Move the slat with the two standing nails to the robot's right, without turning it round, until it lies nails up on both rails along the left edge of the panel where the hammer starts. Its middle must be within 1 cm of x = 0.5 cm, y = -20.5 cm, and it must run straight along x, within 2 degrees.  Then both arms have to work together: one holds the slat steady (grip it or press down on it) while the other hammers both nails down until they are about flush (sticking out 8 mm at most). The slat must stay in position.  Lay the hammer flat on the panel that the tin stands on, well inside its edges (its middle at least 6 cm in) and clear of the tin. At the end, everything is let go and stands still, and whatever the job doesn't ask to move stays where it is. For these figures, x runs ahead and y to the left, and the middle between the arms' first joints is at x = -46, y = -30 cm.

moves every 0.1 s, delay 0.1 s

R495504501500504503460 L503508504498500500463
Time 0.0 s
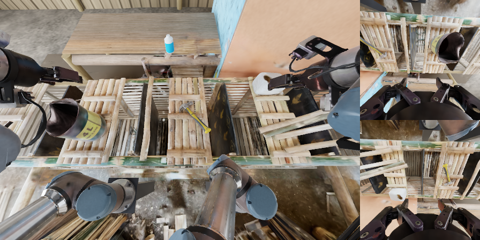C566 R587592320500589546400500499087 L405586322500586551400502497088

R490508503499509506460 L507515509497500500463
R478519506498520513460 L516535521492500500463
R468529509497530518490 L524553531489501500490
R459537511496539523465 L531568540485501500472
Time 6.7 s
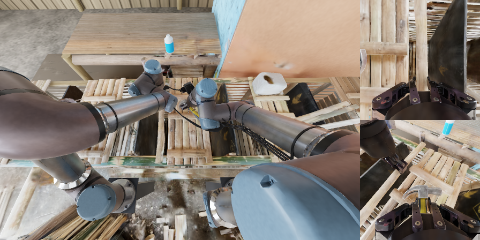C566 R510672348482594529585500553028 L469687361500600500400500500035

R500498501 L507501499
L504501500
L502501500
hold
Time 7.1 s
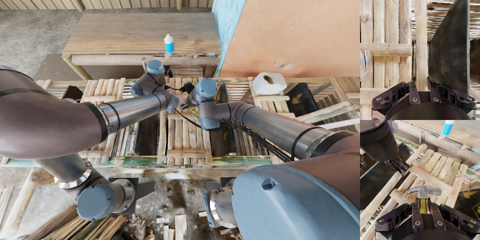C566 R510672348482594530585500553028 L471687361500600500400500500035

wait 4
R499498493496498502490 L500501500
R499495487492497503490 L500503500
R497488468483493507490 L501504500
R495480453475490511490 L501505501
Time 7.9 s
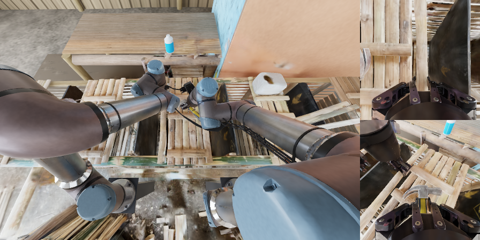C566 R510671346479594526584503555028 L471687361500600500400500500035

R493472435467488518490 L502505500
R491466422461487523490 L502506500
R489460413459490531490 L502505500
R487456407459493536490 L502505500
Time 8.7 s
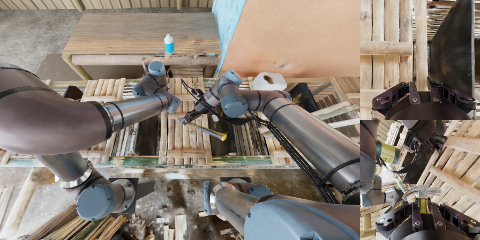C566 R504655307437571468557570543028 L472690361500600500400500500035

R450484413476513527490 L500504499
R442494416479513521490 L500504500
R437502418481513516490 L500503500
R434506419482512513490 L500503500
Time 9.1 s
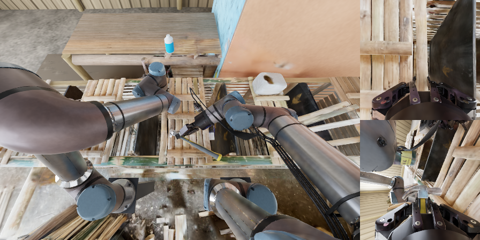C566 R492652287420548464542588522028 L472691361500600500400500500035

R438508426484511511490
R443508432486509509490
R455506446488507507490
R466505458491505505490
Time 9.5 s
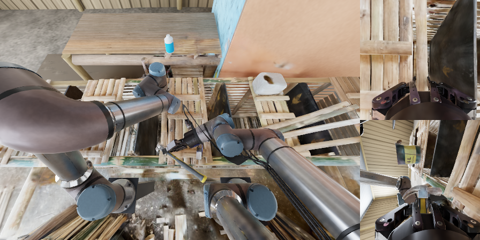C566 R477654270413536467536593508028 L472691361500600500400500500035

R478503472494503503490
R487501482496502502490
R493501490
R496500494
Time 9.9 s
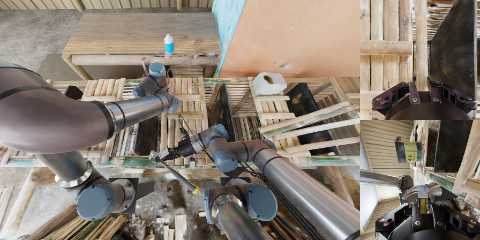C566 R472654264411532468533594503028 L472691361500600500400500500035

R498500497
R499500498
hold
hold
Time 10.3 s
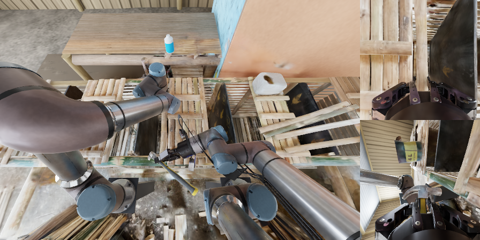C566 R471654263411532468533594502028 L472691361500600500400500500035

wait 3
R502501499
R504501497
R504538498
R504575498
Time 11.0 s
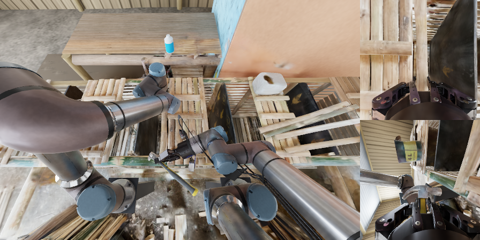C566 R472655262411532467533594501028 L472691361500600500400500500035

R503572499
R502558499
R501502498
R501454498
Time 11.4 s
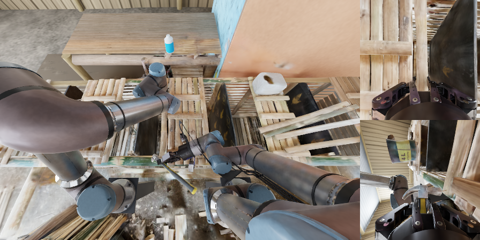C566 R472670263411531468533595502028 L472691361500600500400500500035

R501448498
R500453500
R501506499
R501556499
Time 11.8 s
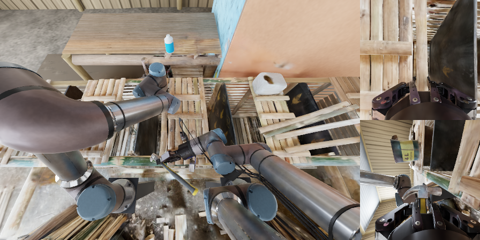C566 R472660262411532467533594501028 L472691361500600500400500500035

R500561500
R500552499
R501503498
R501461498
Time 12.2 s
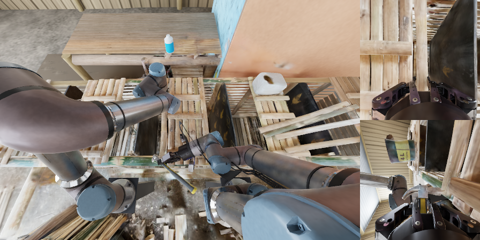C566 R472672263411531468533595502028 L472691361500600500400500500035

R501454498
R500459501
R500503500
R500545500
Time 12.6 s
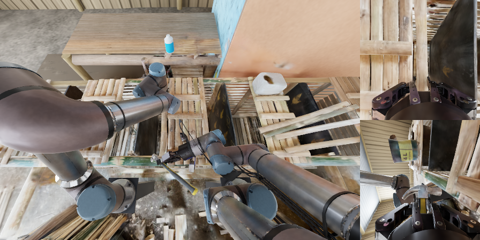C566 R472664262411532467533594501028 L472691361500600500400500500035

R500550500
R500543499
R501526499
R501514499
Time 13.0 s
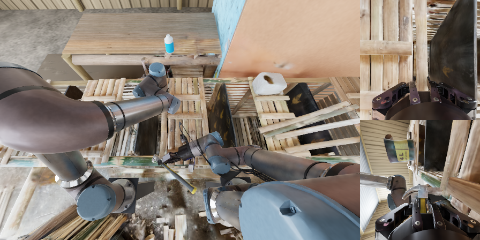C566 R472674263411531468533595502028 L472691361500600500400500500035

R501470499
R501463498
R501421499
R500431500
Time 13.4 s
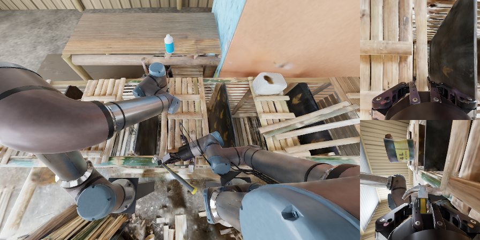C566 R472669262411532467533594501028 L472691361500600500400500500035

R500445500
R500466499
R500482499
R500491500
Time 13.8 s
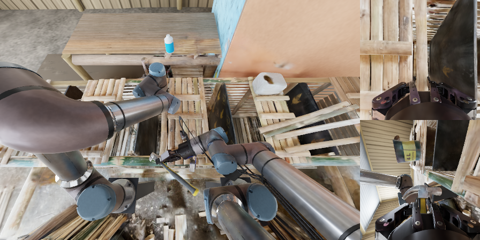C566 R472656262411532467533594501028 L472691361500600500400500500035

R500496500
hold
hold
hold
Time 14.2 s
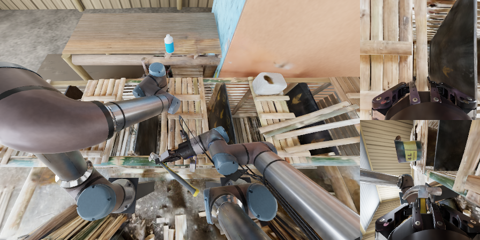C566 R472655262411532468533594501028 L472691361500600500400500500035

hold
hold
R506501509 L500501500
R512502517501500499490
R527502540502499499490
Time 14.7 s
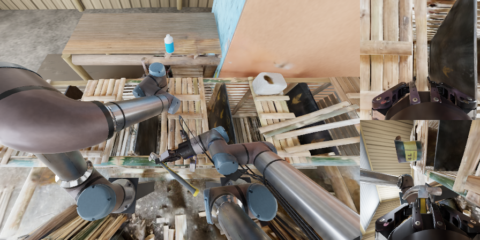C566 R473655263411532468533594502028 L472691361500600500400500500035

R540502561503498498490
R552502579504498497490
R559501591504497497490
R561501599504498498490
